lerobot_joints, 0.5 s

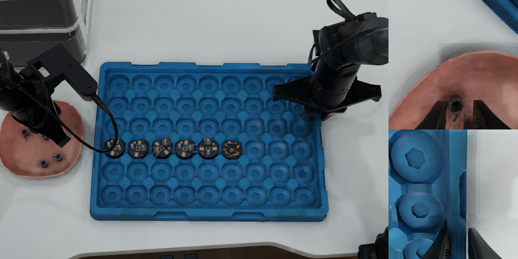R joints 10 106 -45 -3 31 20, 271 -249 30, 1 0 -100, -9 -100 0, 12. L joints -14 108 -45 -16 23 52, 292 190 33, 12 -16 -98, -80 -60 0, 19. Camera -160 -11 970, 40 -3 -91, -8 -100 0
{"right_j1.pos": 9.5, "right_j2.pos": 106.3, "right_j3.pos": -44.5, "right_j4.pos": -3.3, "right_j5.pos": 31.3, "right_j6.pos": 20.0, "right_grip.pos": 12, "left_j1.pos": -14.0, "left_j2.pos": 107.7, "left_j3.pos": -44.5, "left_j4.pos": -16.3, "left_j5.pos": 22.8, "left_j6.pos": 51.9, "left_grip.pos": 19}

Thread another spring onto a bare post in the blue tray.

{"right_j1.pos": 9.5, "right_j2.pos": 106.3, "right_j3.pos": -44.5, "right_j4.pos": -3.3, "right_j5.pos": 31.3, "right_j6.pos": 20.0, "right_grip.pos": 0, "left_j1.pos": -13.9, "left_j2.pos": 110.1, "left_j3.pos": -44.5, "left_j4.pos": -19.1, "left_j5.pos": 20.1, "left_j6.pos": 54.5, "left_grip.pos": 19}
